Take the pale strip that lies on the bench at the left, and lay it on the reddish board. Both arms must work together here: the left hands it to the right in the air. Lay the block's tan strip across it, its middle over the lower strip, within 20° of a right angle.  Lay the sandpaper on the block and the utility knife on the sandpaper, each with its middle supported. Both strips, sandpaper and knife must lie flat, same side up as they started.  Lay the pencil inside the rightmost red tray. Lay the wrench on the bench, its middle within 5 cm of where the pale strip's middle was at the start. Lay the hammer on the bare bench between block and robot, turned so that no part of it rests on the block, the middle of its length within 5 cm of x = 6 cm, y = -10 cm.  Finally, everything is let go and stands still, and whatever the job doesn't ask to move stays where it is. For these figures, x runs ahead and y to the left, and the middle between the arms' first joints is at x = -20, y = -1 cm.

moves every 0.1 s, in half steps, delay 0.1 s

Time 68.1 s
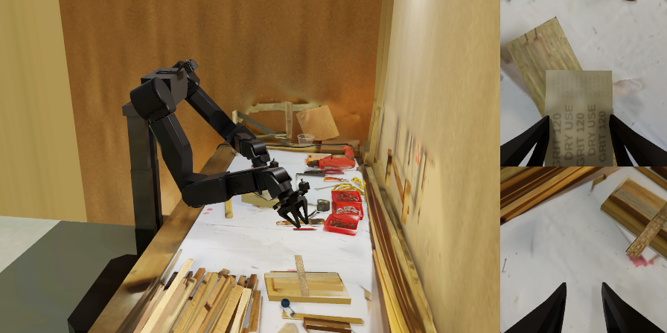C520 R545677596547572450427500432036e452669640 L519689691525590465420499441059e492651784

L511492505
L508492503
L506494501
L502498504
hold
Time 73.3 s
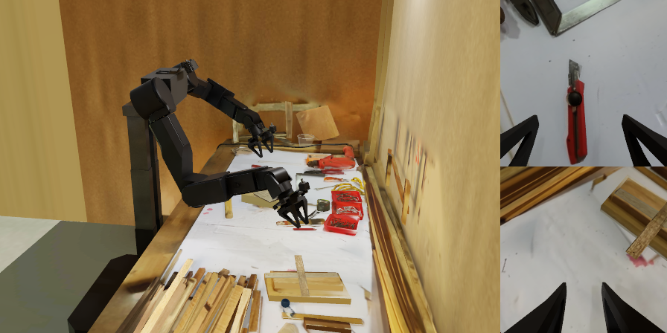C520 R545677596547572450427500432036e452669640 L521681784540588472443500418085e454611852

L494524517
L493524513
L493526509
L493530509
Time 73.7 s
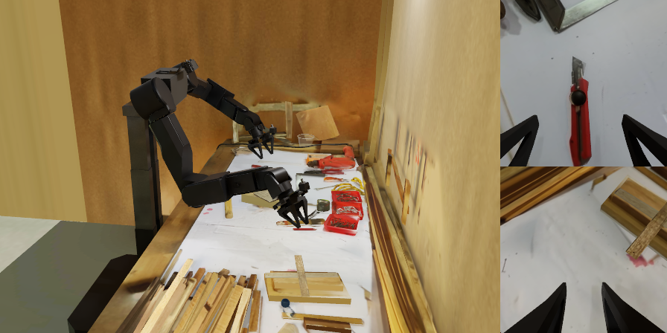C520 R545677596547572450427500432036e452669640 L522683786541587473444501417085e454611852

L490528503
L490524503
L490518501
L490518501
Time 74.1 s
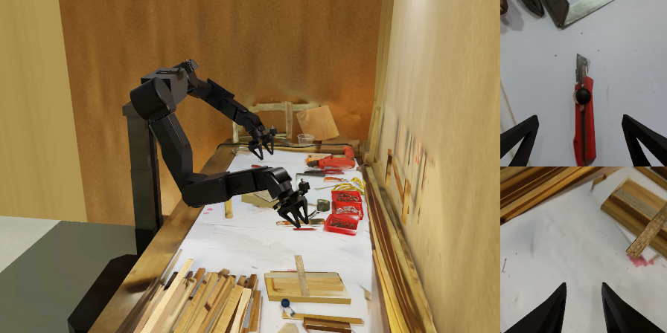C520 R545677596547572450427500432036e452669640 L522684787541588474444501417085e454611852

L490516499
L490516501
L492514499
L496508496
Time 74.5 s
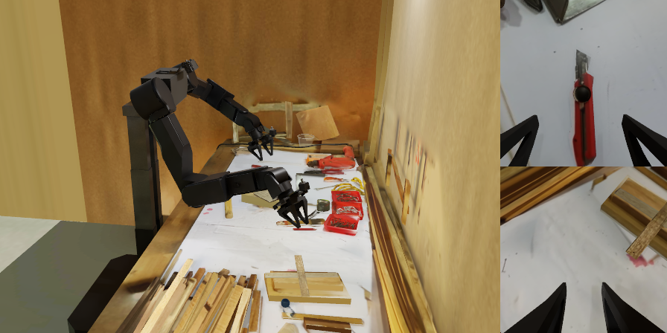C520 R545677596547572450427500432036e452669640 L521686788540588474444501417085e454611852

L498504496
L500502496
hold
hold
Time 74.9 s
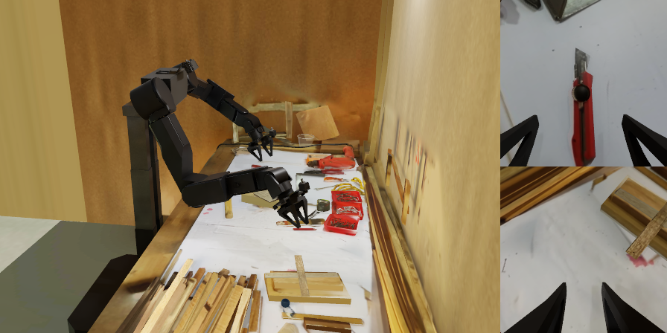C520 R545677596547572450427500432036e452669640 L521686787539588474444501417085e454612851

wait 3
L500518500500498502475
L500532500500498502475
L500538498500498500486
L500532500
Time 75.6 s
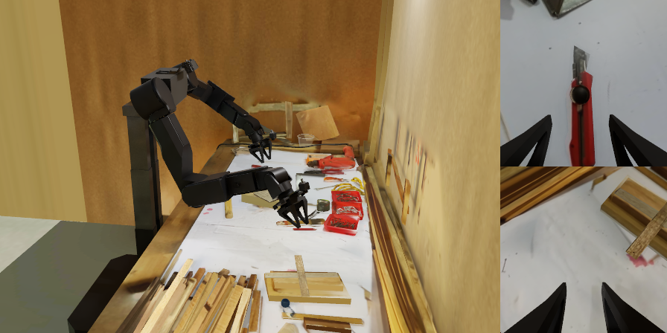C520 R545677596547572450427500432036e452669640 L521692786539588474444500417059e455615850

L502522502500496502500
L502518502
L502514502
L500516502
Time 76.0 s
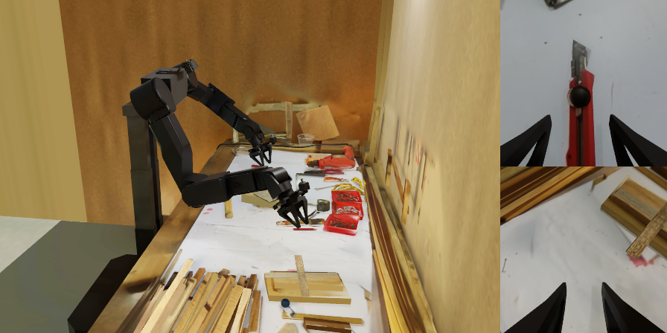C520 R545677596547572450427500432036e452669640 L521695787539589475446500416059e455617849

L500516502
L502516500
L500510500
hold
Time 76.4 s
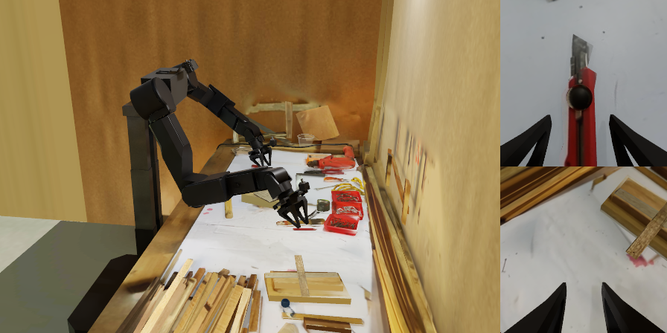C520 R545677596547572450427500432036e452669640 L521698787539589475446500416059e456619849

hold
hold
hold
L502498502500500498460
L500498502500500498460
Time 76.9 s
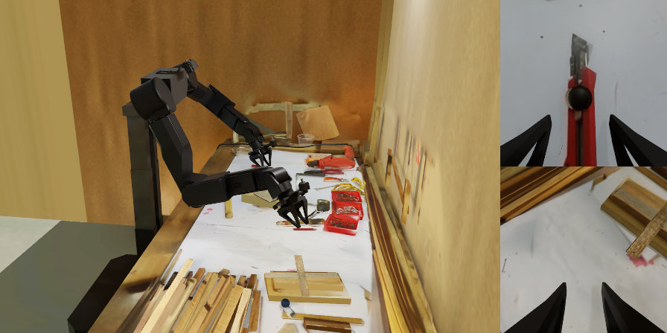C520 R545677596547572450427500432036e452669640 L521697786540588475446500416046e456619849

L498500502500500500460
L498500502500500500463
L498500502500500500463
L498500502500500500463
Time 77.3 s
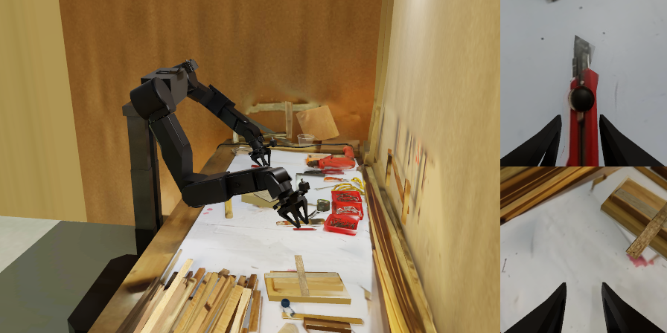C520 R545677596547572450427500431036e452669640 L521697786540588475446500416038e455618849

L498482500
L498466498
L499440488
L506418481498504498490
L514408458495508494490
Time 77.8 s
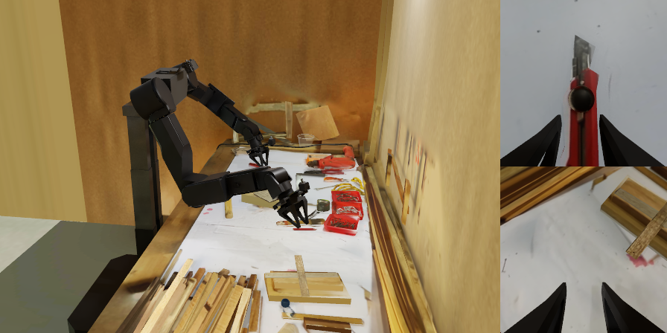C520 R545677596547572450427500432036e452669640 L517694786534591476445498416038e455617850

L525406445497508488490
L521422428495508490490
L518436418495510490490
L518450404493512491490
